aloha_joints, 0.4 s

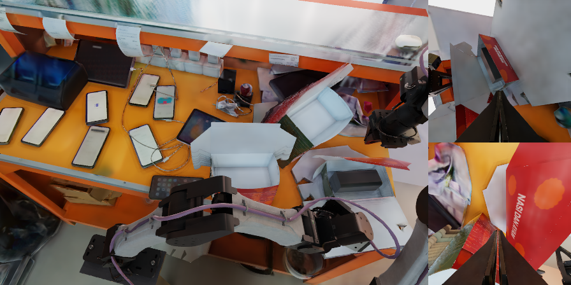R joints -1 117 110 -74 -9 75, 428 -295 172, 15 16 -98, -96 -22 -19, 2. L joints -76 132 95 -5 -37 64, 237 -232 106, 72 -44 -54, -44 31 -84, 0. Camera -97 37 812, 54 12 -83, 22 -97 0
[-1.326, 2.301, 1.652, -0.082, -0.639, 1.123, 0.00, -0.026, 2.046, 1.911, -1.285, -0.162, 1.315, 0.02]

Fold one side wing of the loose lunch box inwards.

[-1.319, 2.294, 1.654, -0.073, -0.614, 1.127, 0.00, -0.047, 2.536, 2.416, -1.582, -0.326, 1.195, 0.00]
